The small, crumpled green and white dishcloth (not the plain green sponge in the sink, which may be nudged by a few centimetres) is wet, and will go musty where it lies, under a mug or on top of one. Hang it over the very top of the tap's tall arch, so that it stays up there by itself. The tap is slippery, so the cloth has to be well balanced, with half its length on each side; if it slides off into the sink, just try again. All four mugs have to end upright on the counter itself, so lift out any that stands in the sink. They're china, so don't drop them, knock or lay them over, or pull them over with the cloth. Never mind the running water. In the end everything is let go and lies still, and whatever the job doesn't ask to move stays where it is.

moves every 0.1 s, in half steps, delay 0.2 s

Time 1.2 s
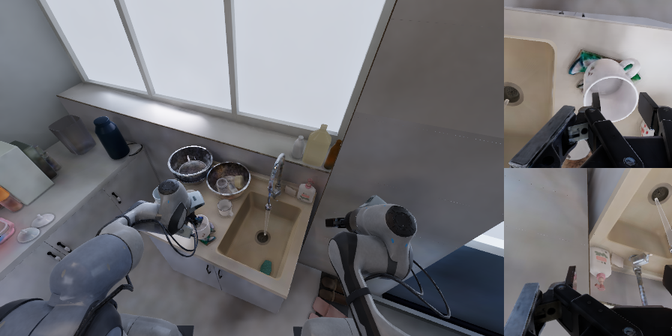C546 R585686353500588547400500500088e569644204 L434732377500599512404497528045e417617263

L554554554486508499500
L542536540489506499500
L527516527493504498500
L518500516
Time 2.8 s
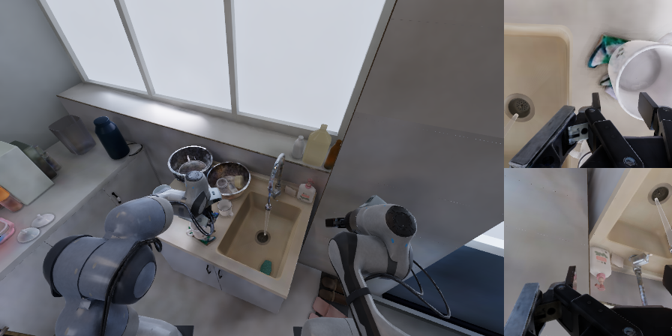C546 R585686353500588547400500500088e569644204 L446747389500600499406501535045e422619290

L497532494
L498552491
L496570490
L497570494
L496562496
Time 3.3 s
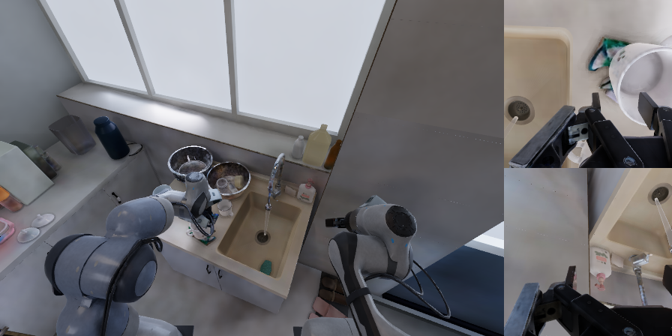C546 R585686353500588547400500500088e569644204 L446750388500600498406501535045e422620292

L496542498503500500460
L497524500504500502460
L497512503506500500460
L497506503506500500471
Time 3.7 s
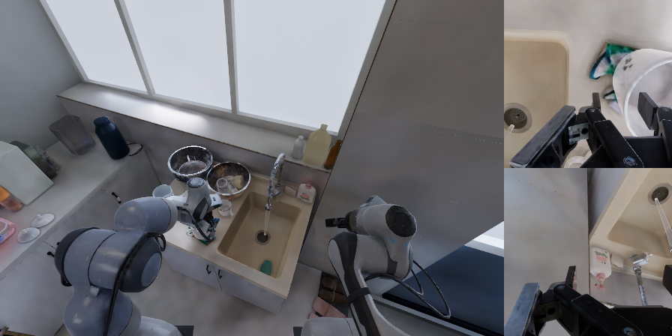C546 R585686353500588547400500500088e569644204 L446757387500600497406501535037e423621296

L497506503506500500486
L496506501506500500493
L497506500504500502493
L496506498504500502493
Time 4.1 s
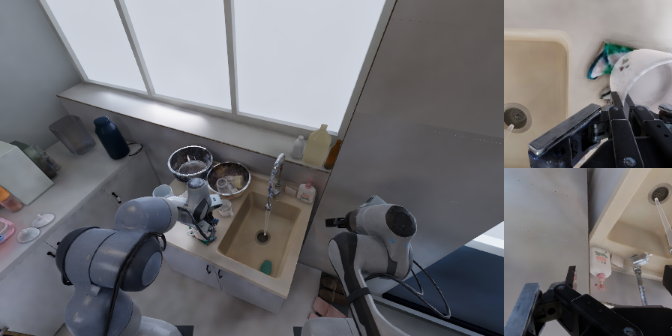C546 R585686353500588547400500500088e569644204 L446758387501600498406501535007e423621296

L494494497
L496484496
L496466496
L496450496
